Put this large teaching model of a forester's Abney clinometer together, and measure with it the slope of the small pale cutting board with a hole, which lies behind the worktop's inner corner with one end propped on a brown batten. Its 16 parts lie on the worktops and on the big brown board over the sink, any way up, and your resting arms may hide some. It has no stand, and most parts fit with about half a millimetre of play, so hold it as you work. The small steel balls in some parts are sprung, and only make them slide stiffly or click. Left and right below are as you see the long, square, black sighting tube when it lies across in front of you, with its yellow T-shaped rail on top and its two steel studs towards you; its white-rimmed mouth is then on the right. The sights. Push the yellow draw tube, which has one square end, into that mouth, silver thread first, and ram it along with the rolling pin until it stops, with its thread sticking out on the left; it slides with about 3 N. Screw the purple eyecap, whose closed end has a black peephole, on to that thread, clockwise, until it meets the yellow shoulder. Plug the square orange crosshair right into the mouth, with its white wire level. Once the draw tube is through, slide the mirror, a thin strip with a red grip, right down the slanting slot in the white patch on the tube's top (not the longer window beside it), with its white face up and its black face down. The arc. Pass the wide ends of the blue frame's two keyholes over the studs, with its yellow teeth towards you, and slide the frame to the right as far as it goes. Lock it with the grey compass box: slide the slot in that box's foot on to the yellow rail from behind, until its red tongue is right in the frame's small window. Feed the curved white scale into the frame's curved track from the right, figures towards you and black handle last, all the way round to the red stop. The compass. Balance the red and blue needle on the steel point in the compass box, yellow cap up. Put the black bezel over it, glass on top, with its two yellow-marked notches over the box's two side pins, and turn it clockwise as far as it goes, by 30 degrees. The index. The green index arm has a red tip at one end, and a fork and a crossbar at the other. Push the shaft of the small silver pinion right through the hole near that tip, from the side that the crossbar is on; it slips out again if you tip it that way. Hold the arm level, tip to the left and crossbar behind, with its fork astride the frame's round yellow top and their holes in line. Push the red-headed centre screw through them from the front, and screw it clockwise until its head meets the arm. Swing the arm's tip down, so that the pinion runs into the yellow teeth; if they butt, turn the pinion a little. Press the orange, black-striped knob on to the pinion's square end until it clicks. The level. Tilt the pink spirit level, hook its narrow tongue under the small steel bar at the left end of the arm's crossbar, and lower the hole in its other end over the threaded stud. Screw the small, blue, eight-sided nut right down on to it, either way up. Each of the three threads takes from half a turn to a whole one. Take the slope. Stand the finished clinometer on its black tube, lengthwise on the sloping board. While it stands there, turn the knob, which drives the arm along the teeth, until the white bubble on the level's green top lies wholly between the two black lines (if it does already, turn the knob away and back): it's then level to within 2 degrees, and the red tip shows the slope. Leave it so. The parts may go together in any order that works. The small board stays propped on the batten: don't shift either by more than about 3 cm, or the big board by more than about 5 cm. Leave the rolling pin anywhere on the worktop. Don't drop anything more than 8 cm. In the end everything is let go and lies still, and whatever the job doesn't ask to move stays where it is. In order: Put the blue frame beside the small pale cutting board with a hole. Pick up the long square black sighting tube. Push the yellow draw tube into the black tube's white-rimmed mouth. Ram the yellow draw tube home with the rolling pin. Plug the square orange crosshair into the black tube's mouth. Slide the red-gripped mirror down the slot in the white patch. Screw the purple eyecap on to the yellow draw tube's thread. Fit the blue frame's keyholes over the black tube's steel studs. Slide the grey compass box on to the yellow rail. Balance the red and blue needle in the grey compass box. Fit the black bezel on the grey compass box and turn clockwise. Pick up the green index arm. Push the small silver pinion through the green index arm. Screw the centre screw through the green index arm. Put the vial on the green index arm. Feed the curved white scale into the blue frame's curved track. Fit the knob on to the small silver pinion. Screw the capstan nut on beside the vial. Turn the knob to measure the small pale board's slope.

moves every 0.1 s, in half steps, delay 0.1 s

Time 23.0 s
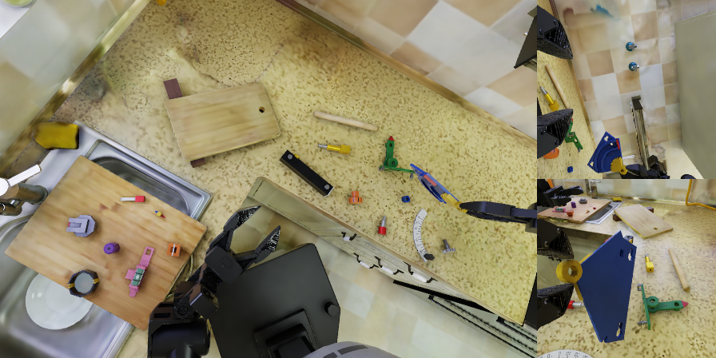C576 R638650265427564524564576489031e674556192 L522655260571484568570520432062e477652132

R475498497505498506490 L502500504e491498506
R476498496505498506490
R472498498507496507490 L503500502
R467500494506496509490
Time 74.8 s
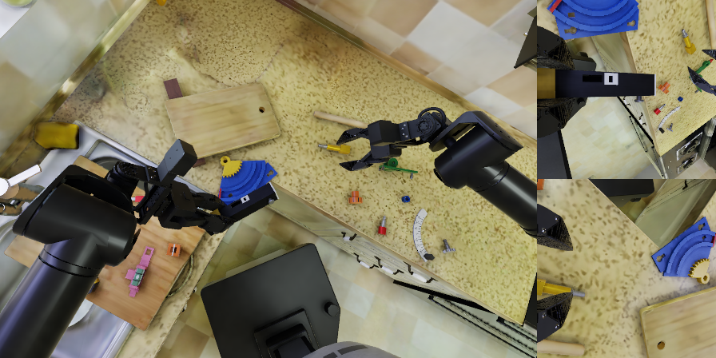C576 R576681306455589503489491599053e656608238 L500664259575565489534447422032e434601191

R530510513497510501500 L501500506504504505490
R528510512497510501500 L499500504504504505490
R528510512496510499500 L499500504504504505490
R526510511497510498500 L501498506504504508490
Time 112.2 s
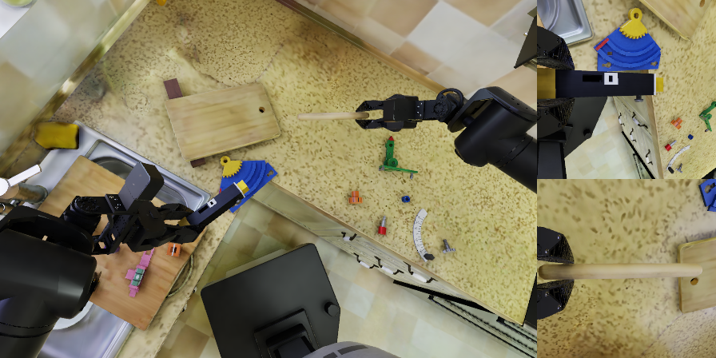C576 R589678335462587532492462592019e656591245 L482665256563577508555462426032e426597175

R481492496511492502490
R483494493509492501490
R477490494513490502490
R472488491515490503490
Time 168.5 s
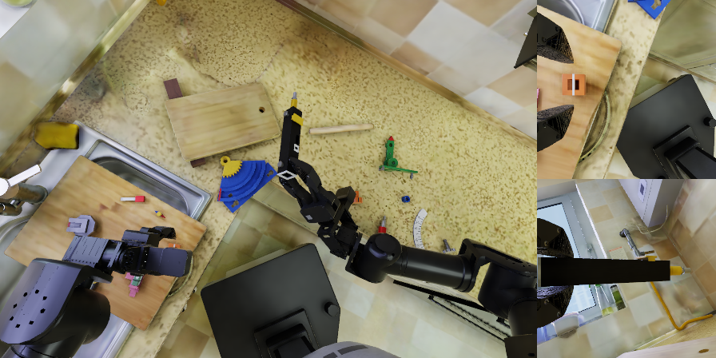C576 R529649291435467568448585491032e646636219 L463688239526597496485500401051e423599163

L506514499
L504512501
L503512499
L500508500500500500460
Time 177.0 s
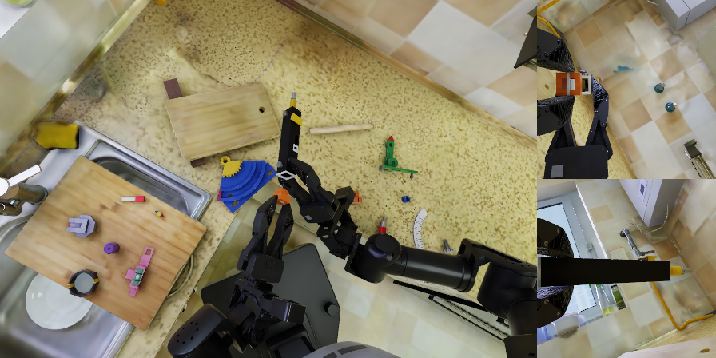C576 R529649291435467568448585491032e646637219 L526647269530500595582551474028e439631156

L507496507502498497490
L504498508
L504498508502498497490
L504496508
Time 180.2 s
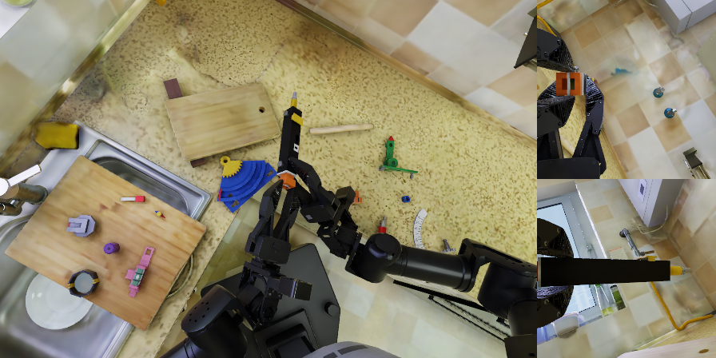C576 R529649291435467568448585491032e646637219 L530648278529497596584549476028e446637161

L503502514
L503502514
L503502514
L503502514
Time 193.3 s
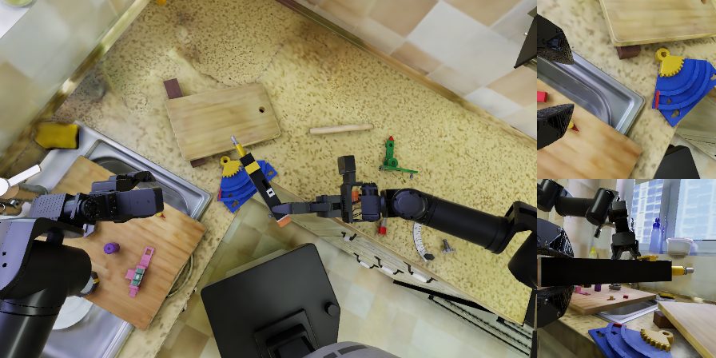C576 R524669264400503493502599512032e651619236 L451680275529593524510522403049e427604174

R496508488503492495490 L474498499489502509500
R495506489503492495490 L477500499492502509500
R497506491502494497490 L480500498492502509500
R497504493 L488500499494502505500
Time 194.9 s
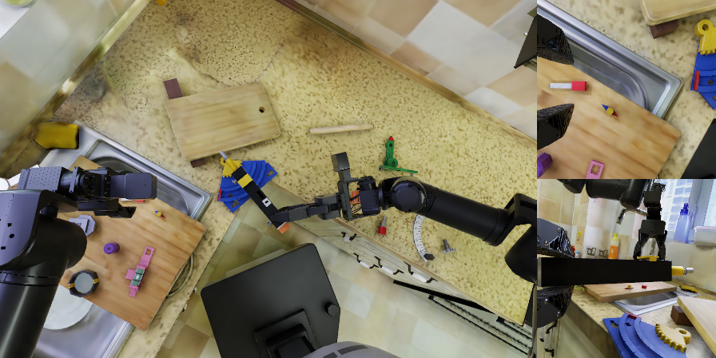C576 R524673260403513481509597520032e649618239 L439681272513599505503505400049e431603183

R496502495 L496498499495500504500
R496500495501498498490 L494498501
R497502493 L494498501498502503500
R497500493498496499490 L491498499496502502500
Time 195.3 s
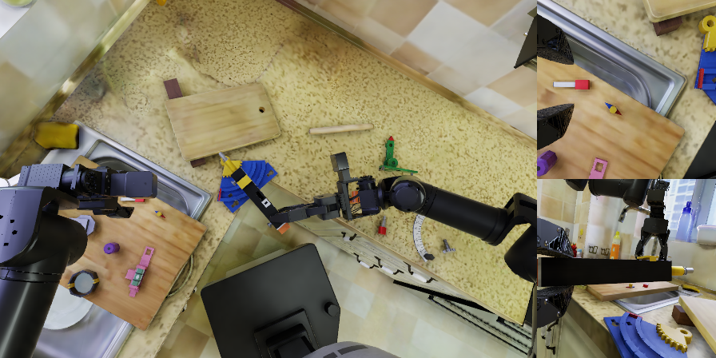C576 R524674259403515480510597522032e648618239 L438681272511599503503503400049e431603185

R499502494 L493498500496500502500
R498500496501498498490 L493498500496500502500
R496500495 L496498499498500503500
R496498495 L499498502
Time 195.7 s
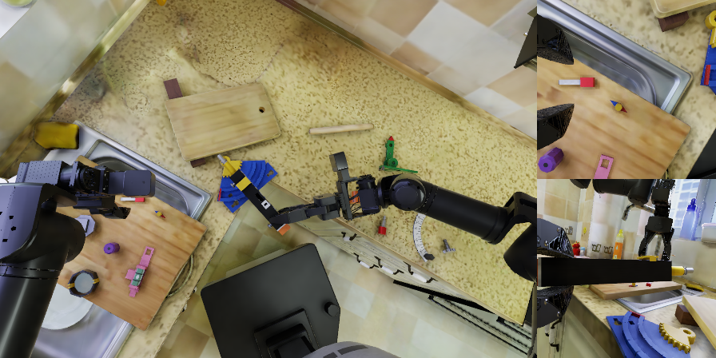C576 R524674259404516478511597522032e648618240 L436681271509600500502500400049e431602186

hold
hold
hold
hold
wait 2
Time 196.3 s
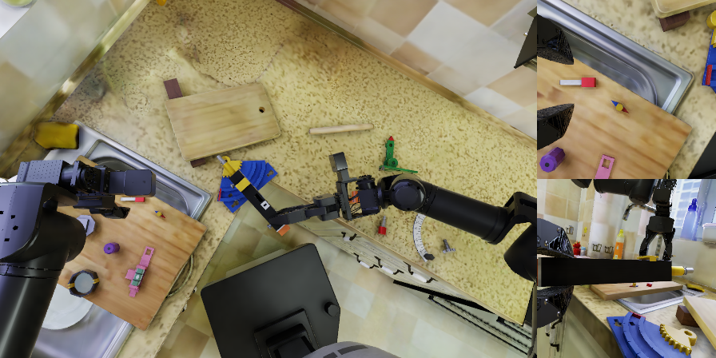C576 R523674258404516478511597523032e648618240 L436681271509600500502500400049e432602186

hold
hold
L506518502500500500489
L509536504500500500489
L513546502497502501491
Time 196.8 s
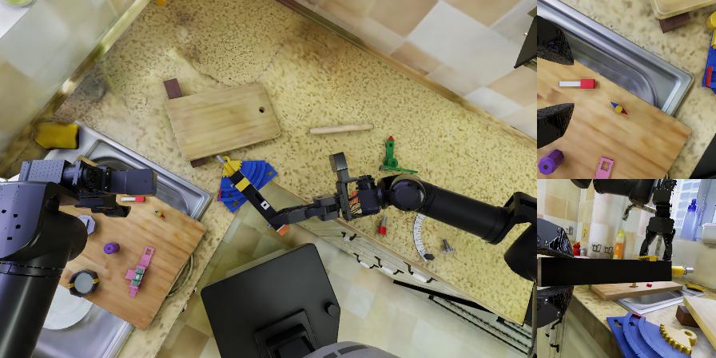C576 R523674258404516478511597522032e648618240 L437683272508600501502500400042e432603187

L510540500
L509532501
L504524501
L504520501
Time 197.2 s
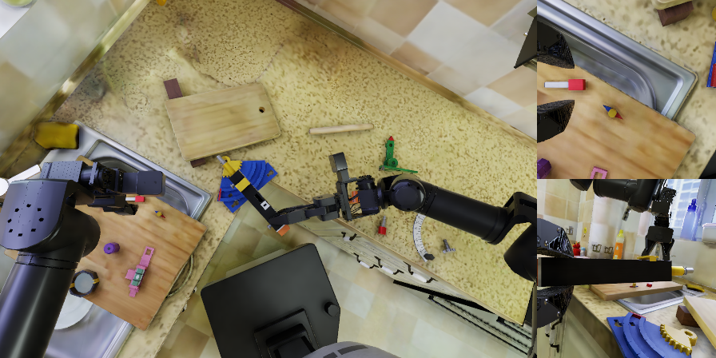C576 R523674258404516478511597522032e648618240 L439690273508600499502499400039e434605189

L504518501
L503518499
L503518499
L503516499
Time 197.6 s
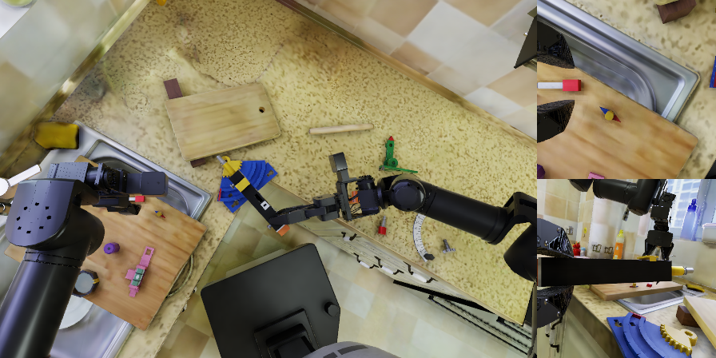C576 R523674258404516478511597522032e648618240 L439693273508600499502499400039e435607189

L504514498
L501508498500500500461
L501504498500500500461
L500502500500500500471
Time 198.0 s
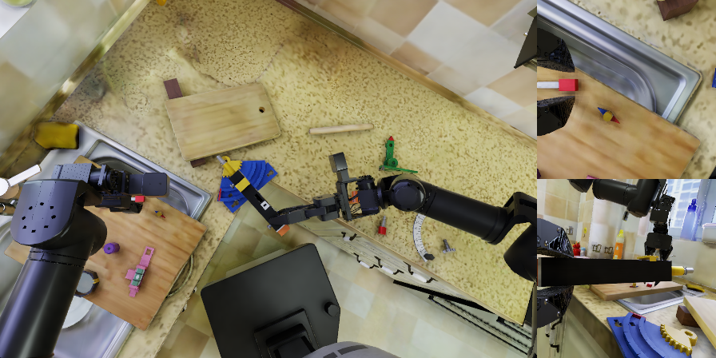C576 R523674258404516478511597522032e648618240 L439694273508600499502499400022e436607189

L500502500500500500485
L501502498500500500485
L501502498500500500485
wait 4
L500490500
L500478500
L500468500
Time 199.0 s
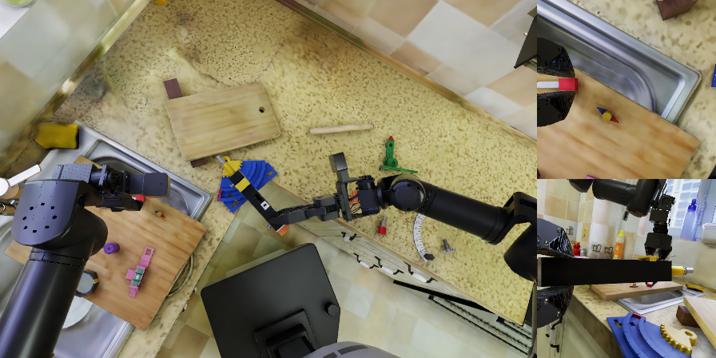C576 R523674258404516478511597522032e648618240 L440694272508600499501499400015e435607189

L498464503
L499464504501500498490
L502464504501502498490
L505462503
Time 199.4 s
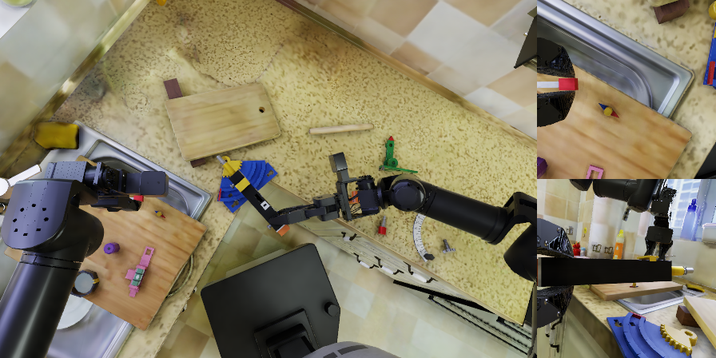C576 R523674258404516478511597522032e648618240 L440687272508600498501498400015e434605188

L508462503501502498490
L508464503
L505464503502502497490
L502474504
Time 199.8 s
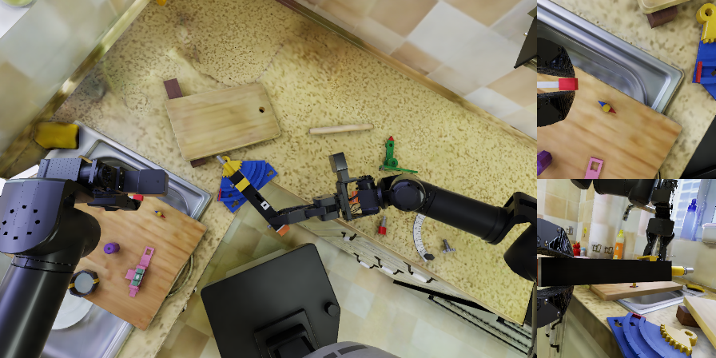C576 R523674258404516478511597522032e648618240 L442682272510600498499498400015e433603188

R502500501 L509480501499504497490
L520482499499506494490
L526478501502508494490
R502502501 L528478502502508494490
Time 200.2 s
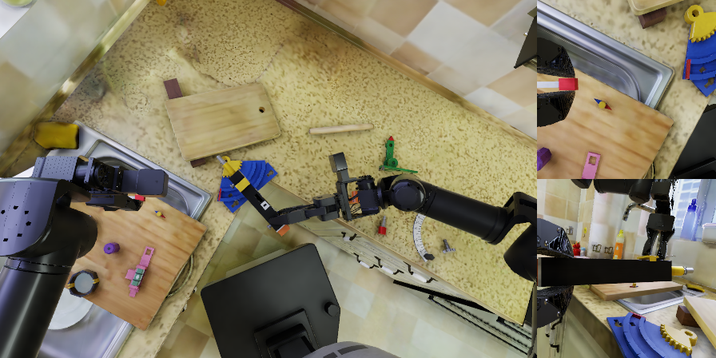C576 R523674258404516478511597522032e648618240 L444679271512599498496498400015e432602187

R502502501 L526478498499508494490
R500502500 L526478498499508494490
R500500500 L522482503501506496490
L523484501502506494490
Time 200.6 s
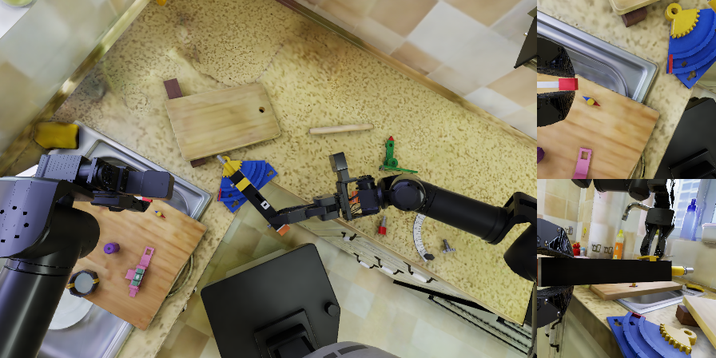C576 R523674258404516478511597522032e648618240 L449677271516599496491498400015e432602187

L527486499502508494490
L528486498500510493490
L528486495499508494490
R499500502 L528486498499508494490e498486503
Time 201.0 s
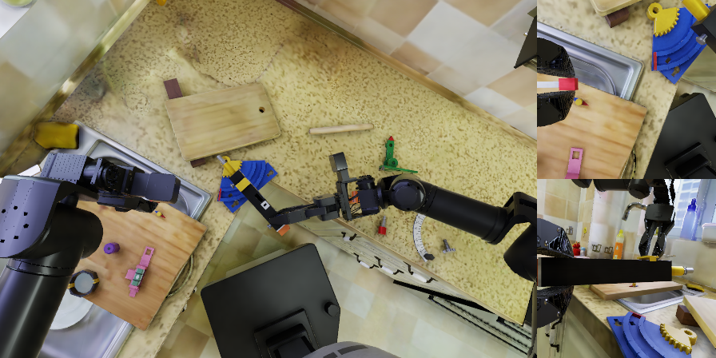C576 R524674258404516478511597522032e648618240 L455675270520598496486498401015e432602187

L533486498500508493490e499486504
L526488498501508496490
L523490499501508496490
L524490497501508496490
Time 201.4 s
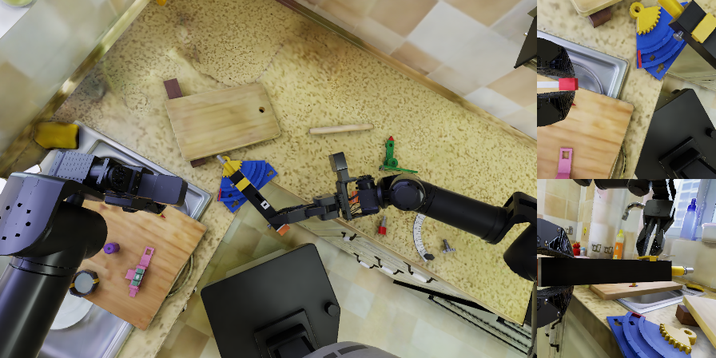C576 R523675258404516478511597522032e648618240 L461673269524597494480499402015e432601188

L527488497500508493490
R502500501 L531486497500508493490
R501500503 L528486498499508494490
L531486497500510493490
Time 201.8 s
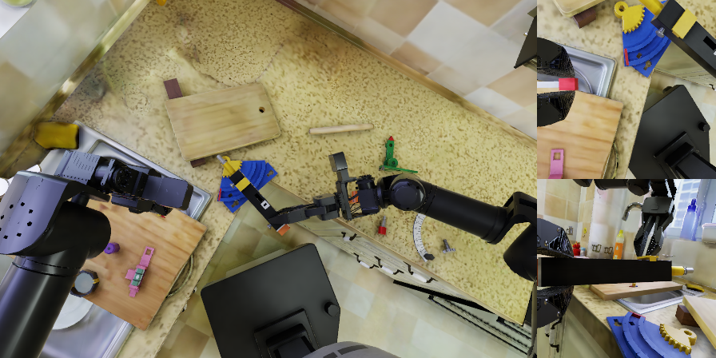C576 R523674258404516478511597522032e648618240 L465672268527596492476499403015e432601188

L531486497502510494490
L529488496502508494490e499488504
L527488497501506496490e498486506
L519488496499506497490
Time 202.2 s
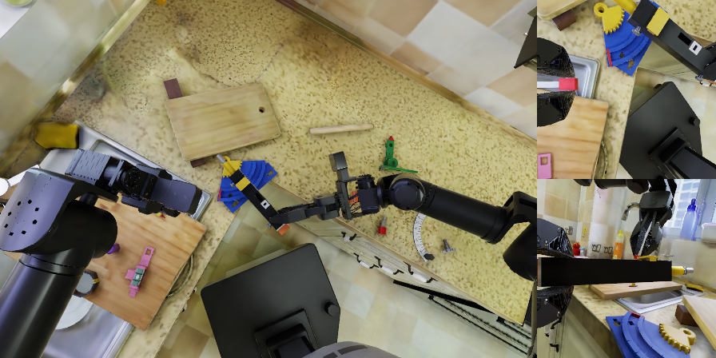C576 R523674259404516478511597522032e648618240 L472670267531594491470501405015e433600189

L524488497499508494490
L529488496500510493490
R500502500 L529488496500508493490
L528486495502508494490
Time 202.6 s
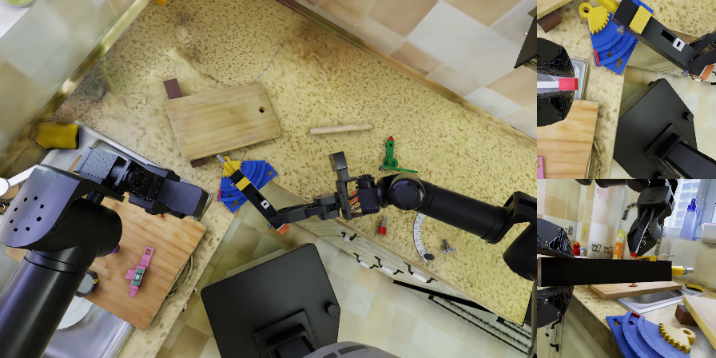C576 R523675259404516478511597522032e648618240 L477669266534593489465501406015e433600190

L529486496501508496490
R500500500 L532486496499508494490
L527488497499508494490
L524488497502508494490e500486507
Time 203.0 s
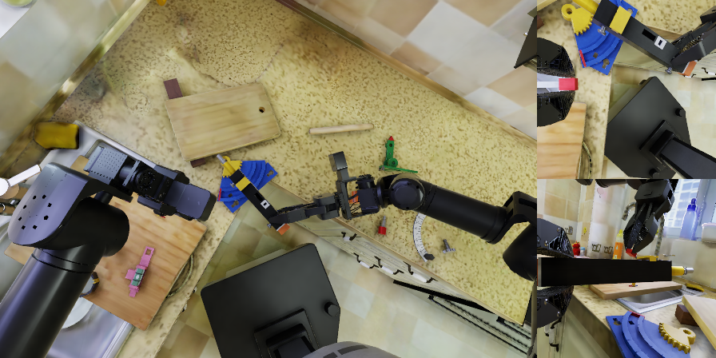C576 R523675259404516478511597522032e648618240 L482667264537592486461502408015e434600191

R501500503 L527488497502508494490e500486507
L523488494501508496490
L526488494501508496490
L531486494499508494490
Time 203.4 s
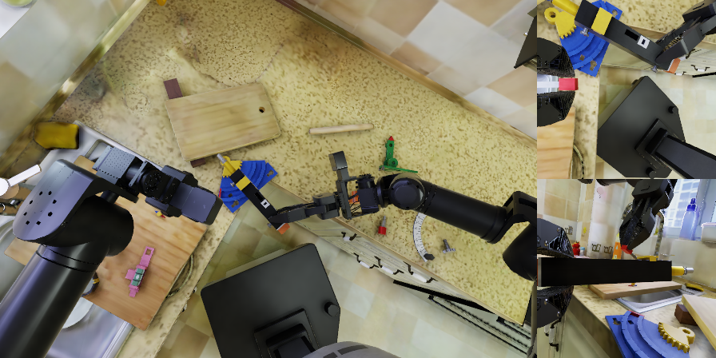C576 R524675259404516478511597522032e648618240 L488665263541590485456505410015e434599192

L532486493500508493490
L531486494502508494490
L524488497501508496490
L527488497502508494490
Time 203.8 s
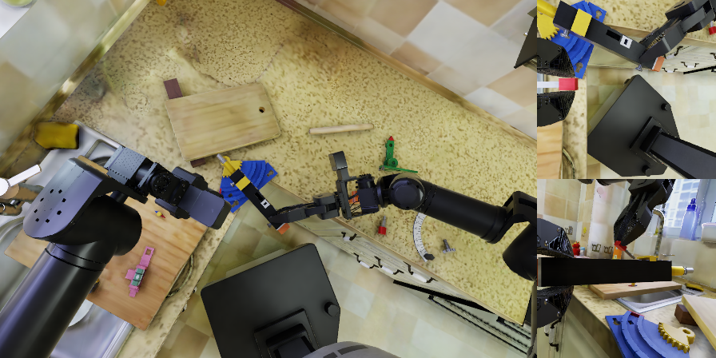C576 R524675259404516478511597522032e648618240 L493664262543589482452506412015e435599193

R500502500501500498490 L527486497502508494490
R500502500 L528486495500508493490e503490509
R500500500 L529486493500508493490e505488511
R501500503 L525488495501508496490
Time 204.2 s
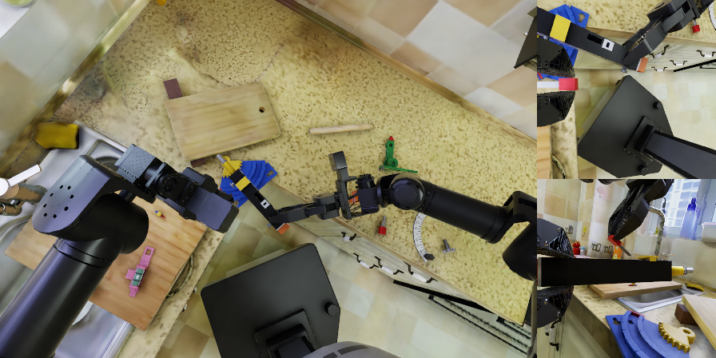C576 R523675259404516478511597522032e648618240 L498662260546586480448508415015e436599194

L526488494501508496490
L531486494501508496490
L526488494501508496490
L526488494501508496490
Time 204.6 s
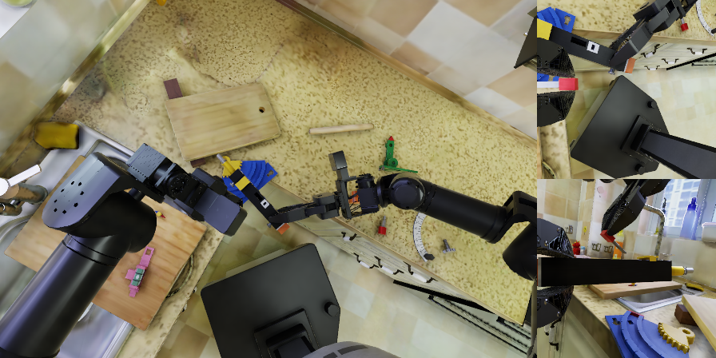C576 R523675259404517478512597523032e648618240 L504660259548585477444510418015e437599196

L526488494502508494490
L529486493500508493490
L529486493500508493490
L529486493502508494490
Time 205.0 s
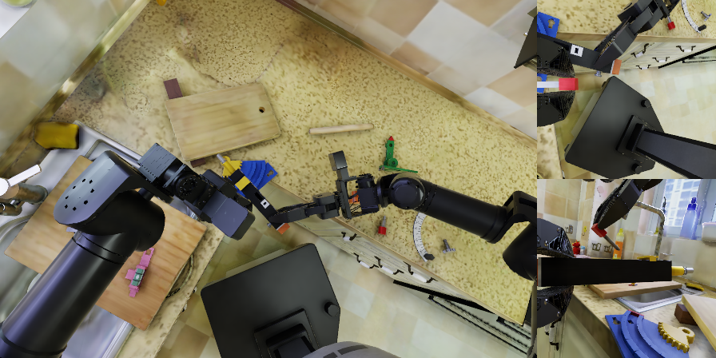C576 R523675259404517478512597523032e648618240 L509659257550583475441512420015e438599197

L529488493502508494490
L532486493502508494490
L525488495501506496490e505490511
L525490495501506496490e506490512
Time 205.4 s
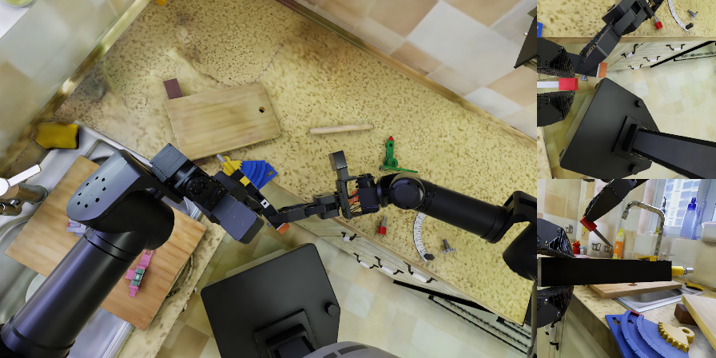C576 R523675259404517478512597523032e648618240 L514657256552581473437515423015e439600198

L525492495501508496490
R499500497 L528492495500508493490
L525494495502506494490
L522494496501506496490
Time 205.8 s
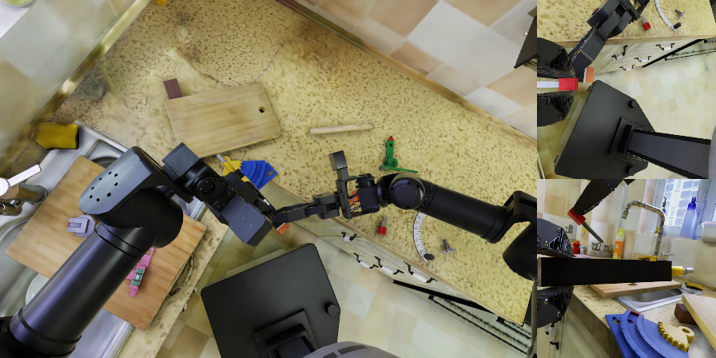C576 R524675259404517478512597523032e648618240 L519656254554579471435517426015e441599200

R499498497 L522492496501506496490
L521492498501506496490
L518494498
L516494499501504496490
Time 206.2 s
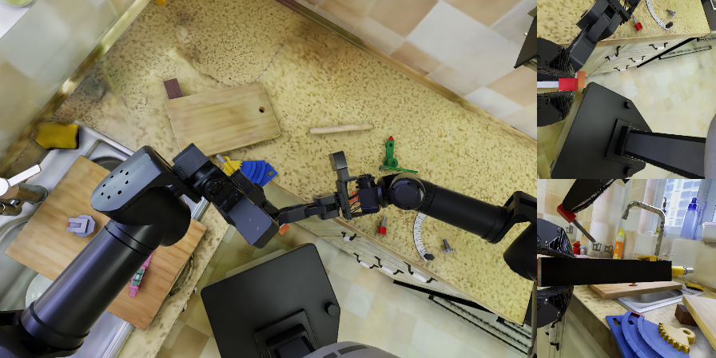C576 R523675259404517478512597523032e648618240 L523656253555577469433519429015e442600201

R499500497 L513494499
L511496502501504498490
L509498504
R501500498499500502490 L509500504501504498490
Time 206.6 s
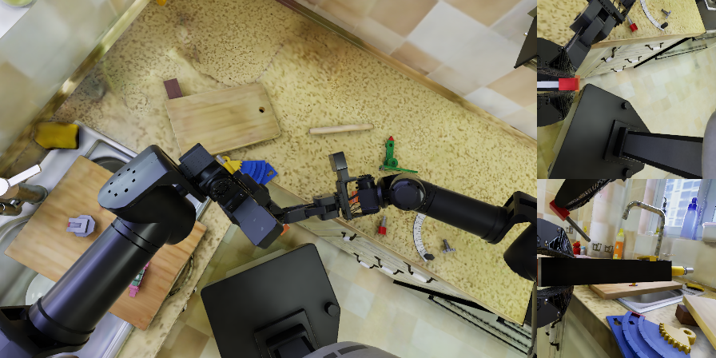C576 R523675259404517478512597523032e648618240 L526656253556576467431520430015e443601203

L509500504501504496490
R501500498 L508500503
L508500503e504492508
R499500497 L507498505501502498490e506490509
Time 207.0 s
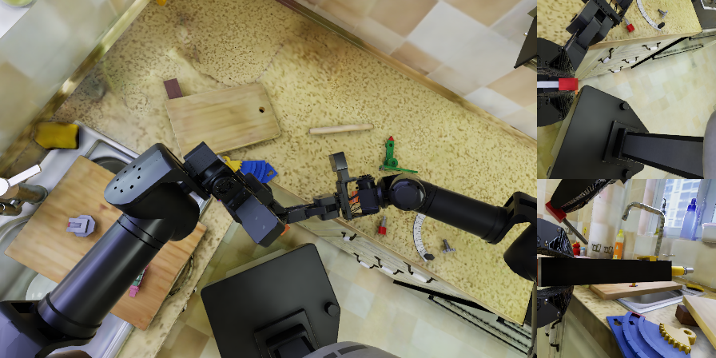C576 R523674258404516478511597522032e648618240 L528656253557575467431522431015e445602204

L505500503
L505500503501502498490
L502500504
L498502506
